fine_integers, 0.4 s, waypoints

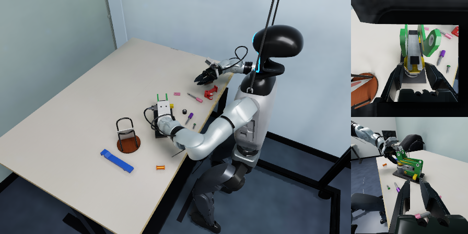R 273 -109 143, 44 88 -17, 89 -45 0, 20. L 307 130 90, 49 -65 -58, -79 -61 1, 46. Camera -94 711 843, 35 -59 -73, -86 -52 1
27291,-10890,14345,-16993,-10501,-14258,1970,30727,13011,9000,22183,-10883,11437,4589

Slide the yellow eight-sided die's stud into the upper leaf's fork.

27301,-10875,14346,-16996,-10494,-14267,1972,30730,13014,9000,22186,-10885,11434,6052
